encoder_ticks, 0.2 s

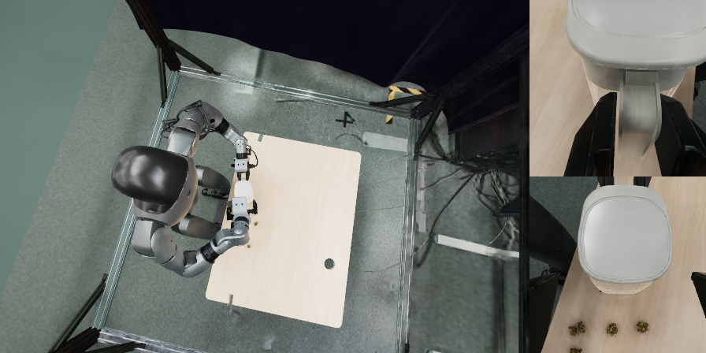R joints -40 -26 38 -15 -8 32 74, 186 26 167, -20 67 -71, 96 28 -1, 82. L joints -2 60 -34 8 -25 -25 -42, 160 117 102, 23 -83 -51, -96 -27 1, 20. Camera 290 -25 1043, -5 19 -98, 97 23 0
1596,1750,2483,1882,1955,2407,2888,82,2030,2732,1662,2140,1768,1767,1574,20

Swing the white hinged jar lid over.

1603,1769,2499,1920,1949,2373,2861,82,2030,2732,1662,2140,1768,1767,1575,0
